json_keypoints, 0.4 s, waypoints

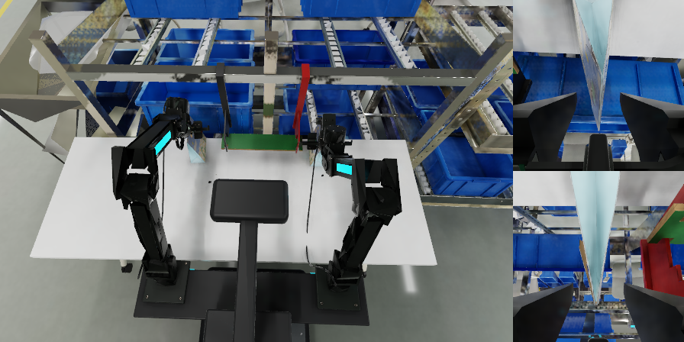R 484 -232 147, 82 1 -57, -1 100 0, 47. L 489 252 146, 52 4 -85, -7 100 0, 46. Camera -115 -28 1004, 46 3 -89, 3 -100 -1
{"right": {"points": [385.5, -233.0, 215.3, 484.5, -265.6, 147.2, 483.9, -199.1, 146.9]}, "left": {"points": [426.8, 247.0, 248.8, 486.6, 284.8, 146.4, 491.4, 219.2, 146.2]}}

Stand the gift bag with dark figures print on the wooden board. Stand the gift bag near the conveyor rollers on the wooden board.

{"right": {"points": [392.1, -233.7, 207.5, 491.3, -243.1, 139.8, 490.9, -220.9, 139.8]}, "left": {"points": [432.7, 246.8, 239.8, 495.4, 262.2, 138.1, 497.0, 241.0, 138.1]}}
